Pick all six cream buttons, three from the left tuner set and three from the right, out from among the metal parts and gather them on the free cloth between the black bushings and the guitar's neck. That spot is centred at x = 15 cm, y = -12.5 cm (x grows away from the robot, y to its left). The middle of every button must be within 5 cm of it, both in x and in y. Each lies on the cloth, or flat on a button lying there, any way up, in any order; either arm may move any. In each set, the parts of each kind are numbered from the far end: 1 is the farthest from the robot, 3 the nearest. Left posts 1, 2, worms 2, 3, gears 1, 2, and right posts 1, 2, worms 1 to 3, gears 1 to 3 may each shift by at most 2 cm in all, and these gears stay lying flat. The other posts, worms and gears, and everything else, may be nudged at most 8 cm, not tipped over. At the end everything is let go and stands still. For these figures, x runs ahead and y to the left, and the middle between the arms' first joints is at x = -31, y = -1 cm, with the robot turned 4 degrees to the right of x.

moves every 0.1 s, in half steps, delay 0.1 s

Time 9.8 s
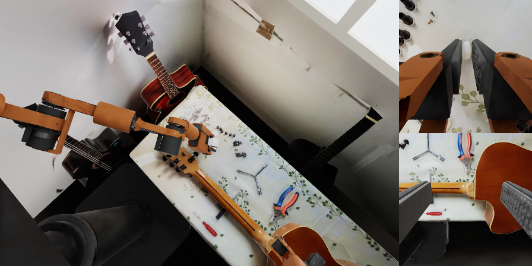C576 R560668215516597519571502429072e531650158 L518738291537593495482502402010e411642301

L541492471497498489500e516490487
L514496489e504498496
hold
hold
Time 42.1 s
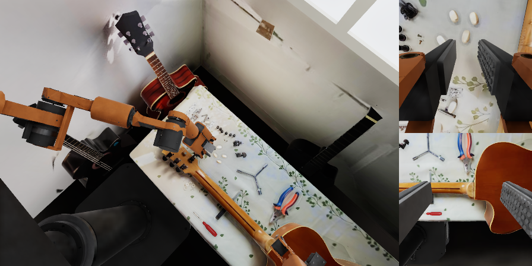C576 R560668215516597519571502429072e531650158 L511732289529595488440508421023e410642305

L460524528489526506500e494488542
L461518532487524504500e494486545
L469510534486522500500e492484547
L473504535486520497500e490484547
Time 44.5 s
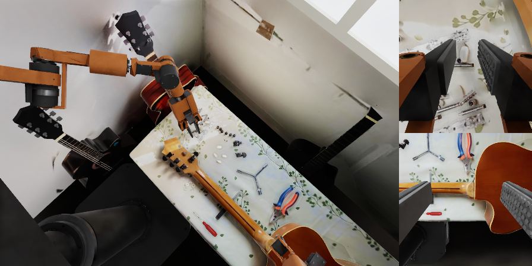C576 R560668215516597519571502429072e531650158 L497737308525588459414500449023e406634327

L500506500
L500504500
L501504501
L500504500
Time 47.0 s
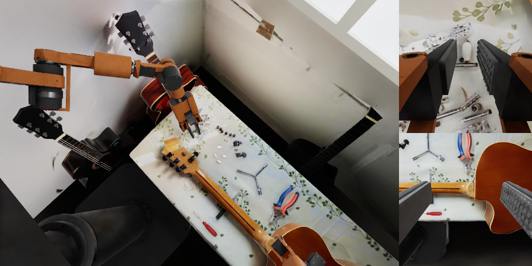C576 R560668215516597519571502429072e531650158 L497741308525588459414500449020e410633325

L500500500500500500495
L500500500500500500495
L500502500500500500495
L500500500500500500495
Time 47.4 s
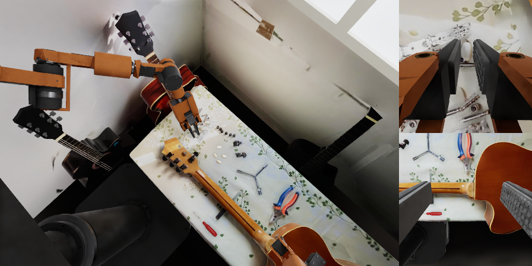C576 R560668215516597519571502429072e531650158 L497741308525587458414500449013e410633325

L500500500500500500495
L500500500500500500495
L500500500500500500495
L500500500500500500495
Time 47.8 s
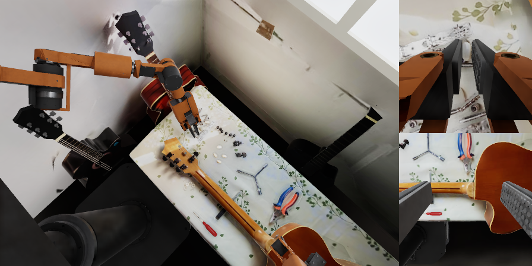C576 R560668215516597519571502429072e531650158 L497741308525587458414500449010e410633325

L500490500500500500508
L500482500
L499448501
L496418501
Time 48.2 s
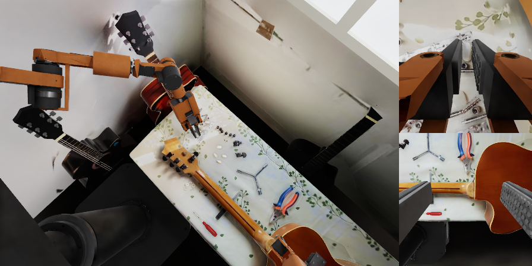C576 R560668215516597519571502429072e531650158 L498736307526587458414500448010e408633326

L497450503
L497492503
hold
hold
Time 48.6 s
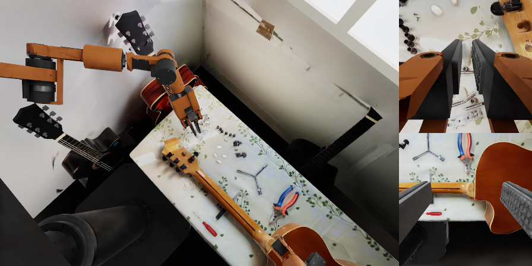C576 R560668215516597519571502429072e531650158 L498727307526587458414500448010e404635329

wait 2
L507506487501496501500e504504490
L526522452501488501500e513516462
L545532414501480501500e522526434
L558528390500476500500e526526418
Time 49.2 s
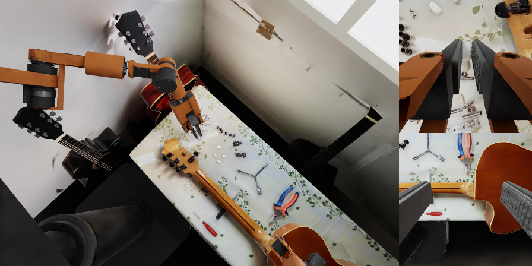C576 R560668215516597519571502429072e531650158 L501731301527588461418500442010e405636325

L556516395500480497500e523522424
L538506427500486497500e513514448
L513502470e504506479
L503500494
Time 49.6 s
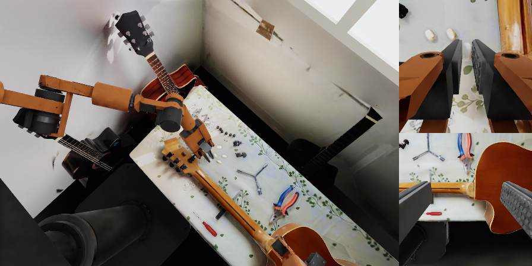C576 R560668215516597519571502429072e531650158 L511734282533587464427500432010e409641311

hold
hold
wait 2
L500510500
L501520499
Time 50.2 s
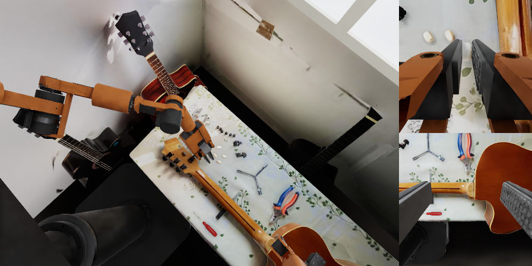C576 R560668215516597519571502429072e531650158 L511735282533588465427500432010e409641311

L501522499
L501518499
L500512500
L500506500
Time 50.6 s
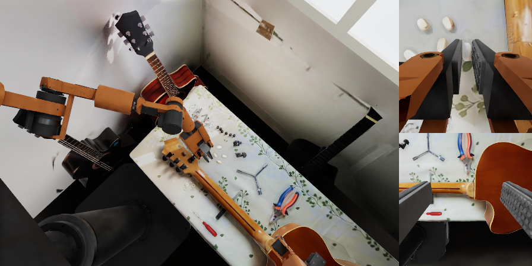C576 R560668215516597519571502429072e531650158 L510740283533588465427501432010e410640310

L500504500
L501502499499500499514
L501500499499502499509
L500500500500500500506
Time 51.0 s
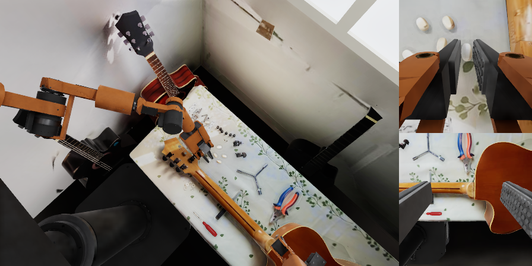C576 R560668215516597519571502429072e531650158 L510740283533588465426501432016e410640310

hold
hold
hold
L500492500
L500482500
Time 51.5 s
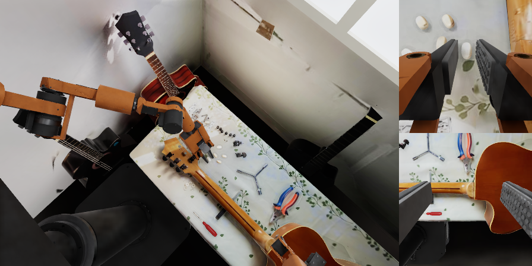C576 R560668215516597519571502429072e531650158 L511740283533587465427500432019e410640310

L500466500
L499452501
L499472501
L499496501
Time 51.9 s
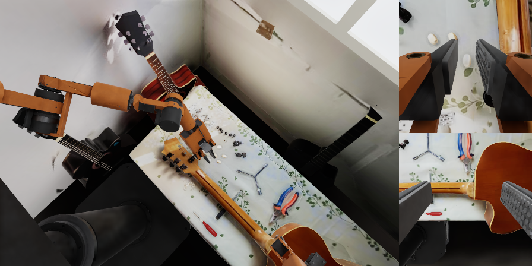C576 R560668215516597519571502429072e531650158 L512731282534587464427501432019e408641312

hold
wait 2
L500502506500498500500e501498501
L500506523500488503500e496502504
L501510544501476504500e487506507
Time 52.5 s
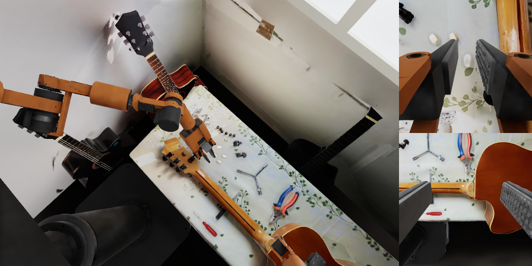C576 R560668215516597519571502429072e531650158 L512732283534587465428500430019e407641312

L501514564503468503500e479510510
L498518578501462501500e472514511
L498516583501458501500e469514511
L495514586503458500500e467514512
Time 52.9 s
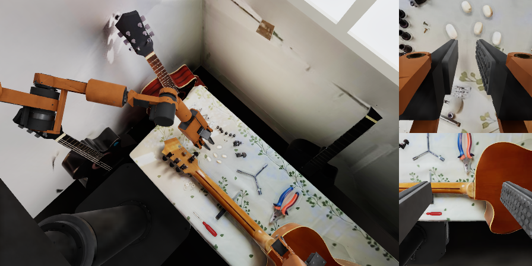C576 R560668215516597519571502429072e531650158 L511735297540589476449499414019e403643314

L493510585501458499500e467512512
L492506581500462497500e469512511
L494504568501468496500e473510510
L494502551500476497500e480506508
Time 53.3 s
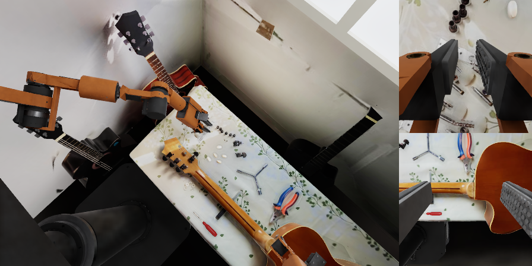C576 R560668215516597519571502429072e531650158 L510737315546588490479500402019e397646316

L495500530500488497500e489504506
L498500510e496502501
hold
hold
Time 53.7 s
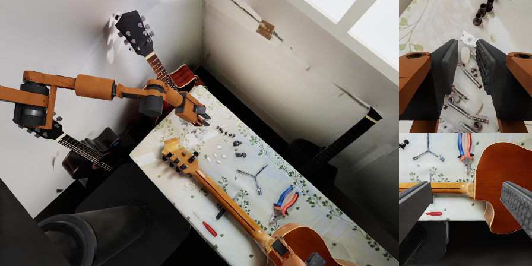C576 R560668215516597519571502429072e531650158 L509737320548587494487500401019e394646317

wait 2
L500502500
L501504501
L501504501
L500504500
L500504500
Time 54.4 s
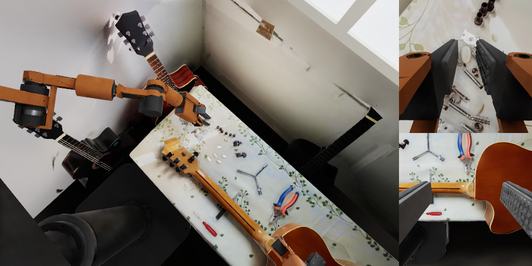C576 R560668215516597519571502429072e531650158 L509738321548587494487500401019e394646317

L500504500
L500504500
hold
L500504500
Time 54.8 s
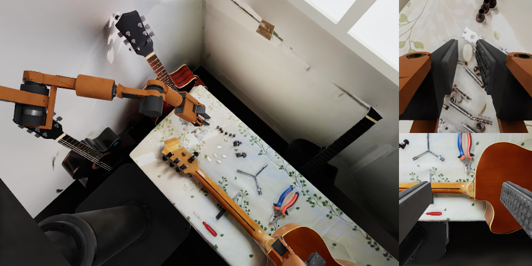C576 R560668215516597519571502429072e531650158 L509739321548587494487500401019e394646317

L500504500
L501504501
L500504500
L500504500
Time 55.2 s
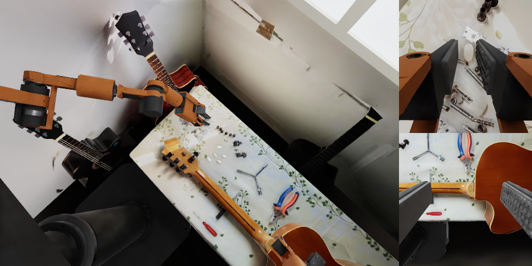C576 R560668215516597519571502429072e531650158 L509739321549587494487501401019e395646317

L500506500
L500504500
L500504500
L500506500
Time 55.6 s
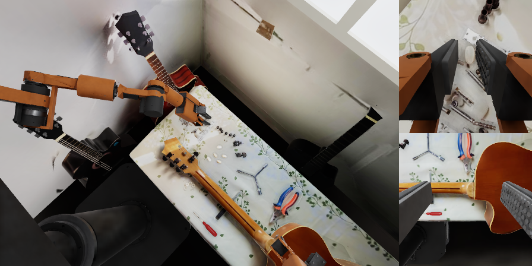C576 R560668215516597519571502429072e531650158 L510740322549587494487501401019e395646317

L500500500
L500500500
hold
hold
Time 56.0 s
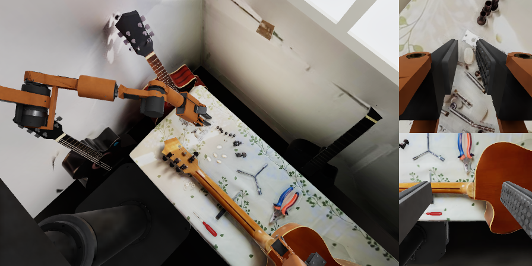C576 R560668215516597519571502429072e531650158 L511740321549587494487501401019e396646317

L500500500500500500495
L500502500500500500495
L499502501500500500495
L500500500500500500495
L499500499500500500495
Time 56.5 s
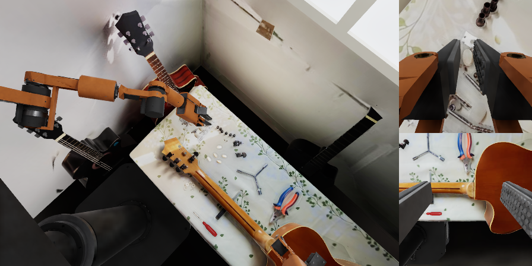C576 R560668215516597519571502429072e531650158 L511740321549587494487500401013e396646317

L500500500500500500495
L500500500500500500495
L500500500500500500495
L500500500500500500495
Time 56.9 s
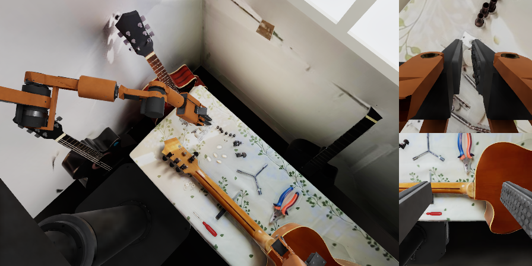C576 R560668215516597519571502429072e531650158 L511740321549587494487500401010e396646317

L500490500500500500508
L500482500
L499468501
L500452500
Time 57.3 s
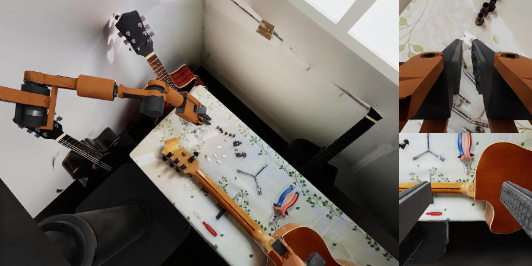C576 R560668215516597519571502429072e531650158 L510737321549587494487500401010e395646317

L500470500
L500494500
hold
hold
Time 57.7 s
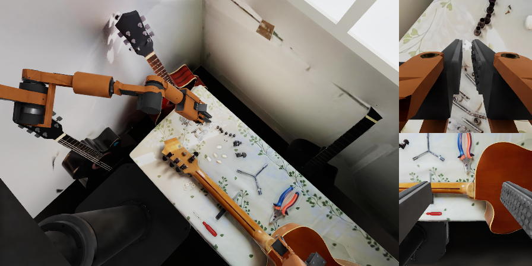C576 R560668215516597519571502429072e531650158 L510732321549587494488500401010e394646319

hold
Le501500499
L500500497499496501500e503500497
L500502492494492503500e504500496
L500504489493488504495e507500493
L499506487493482504495e509500492
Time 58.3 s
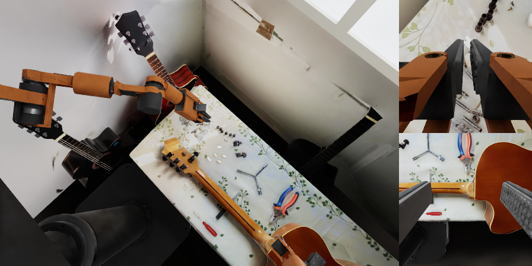C576 R560668215516597519571502429072e531650158 L509733321548588494492498400004e394646318

L502506482491480506500e510500487
L500500500500500500500
L500500500500500500500
L497504497497492503500
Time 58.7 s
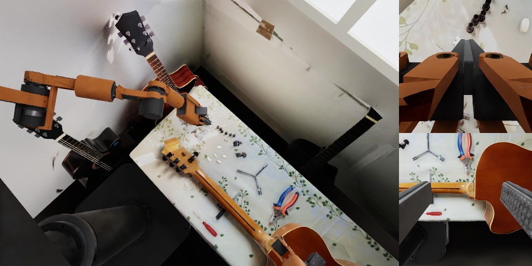C576 R560668215516597519571502429072e531650158 L509734319546589495500494400000e395646317

hold
hold
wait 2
L500492500500498500540
L500482500500500500540
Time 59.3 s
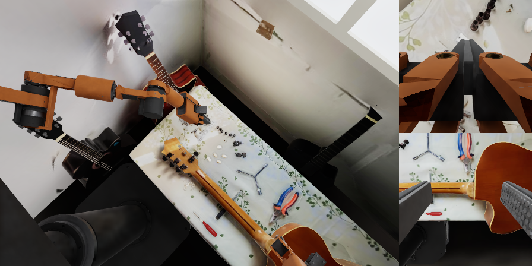C576 R560668215516597519571502429072e531650158 L509734319546589495501494400004e395646317

L500458500500500500536
L500440503500500500516
L501464501500500500505
L500492500
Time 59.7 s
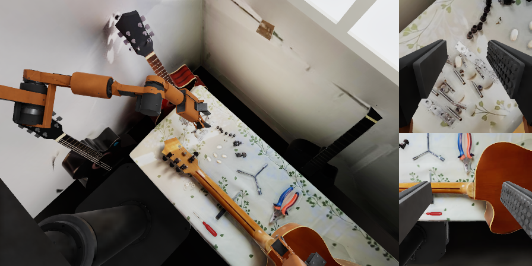C576 R560668215516597519571502429072e531650158 L510725318546588495501493400042e394646318

hold
hold
hold
L500512503501496504476
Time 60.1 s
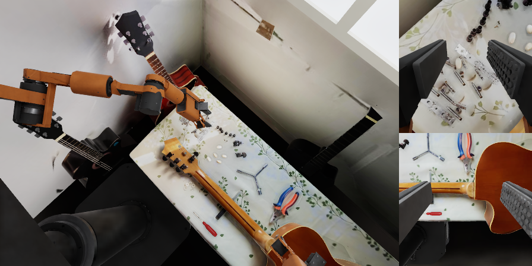C576 R560668215516597519571502429072e531650158 L510724318547588495501493400043e395646318

L500522506503492509476
L500522506503492509484
L503516503503494506500
L500516503503494506500
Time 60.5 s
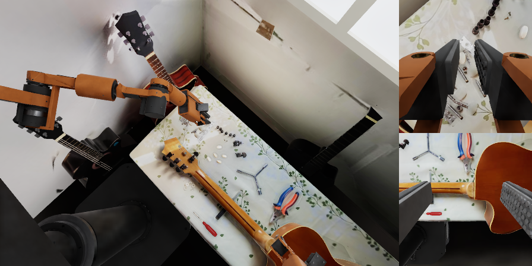C576 R560668215516597519571502429072e531650158 L509729319542591499507495400016e398645317

L500510503501496504500
L501508501501496504500
L500512503501494504500
L501510501501496504500
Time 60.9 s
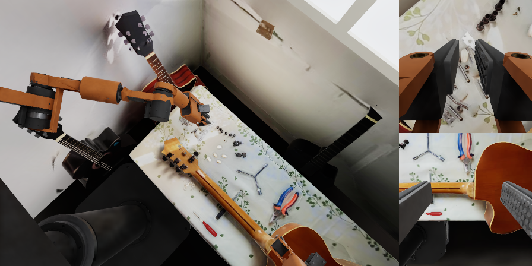C576 R560668215516597519571502429072e531650158 L509731320538592501511497401017e401644315

L501510501501496504500
L503508503
L500508503500496503500
L500508503
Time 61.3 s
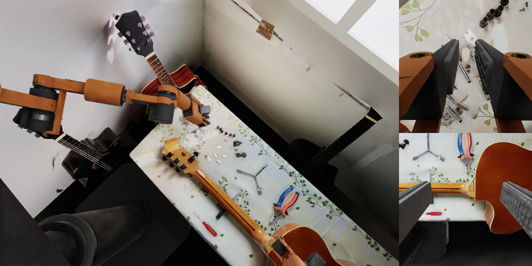C576 R560668215516597519571502429072e531650158 L509734320535594503514498401017e403643313

L501506501503498503500
L501506501
L503504500500498503500e510492507
L499506501e508492509
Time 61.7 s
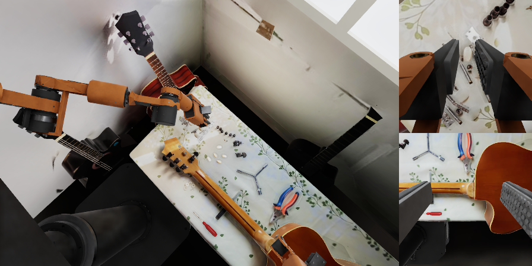C576 R560668215516597519571502429072e531650158 L509735321533594505516499401017e405643312

L501502501501498501500
L501504501
L501504501
L500504500
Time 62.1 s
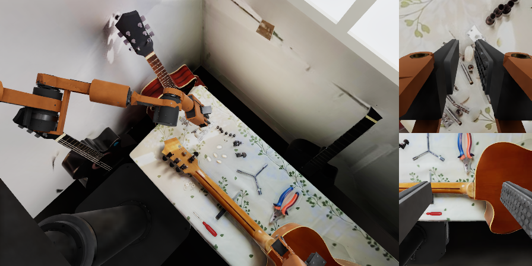C576 R560668215516597519571502429072e531650158 L509736321532595506518500402017e407641313

L501504499
L500504500
L500504500
L500504500
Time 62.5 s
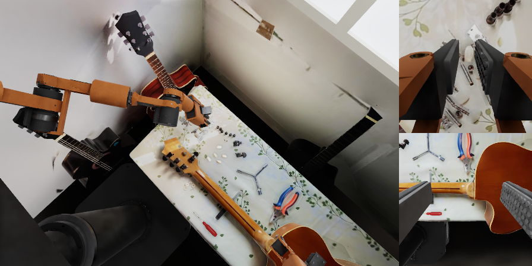C576 R560668215516597519571502429072e531650158 L509737321532595506518500402017e407641313

L500504500
L501504499
hold
hold
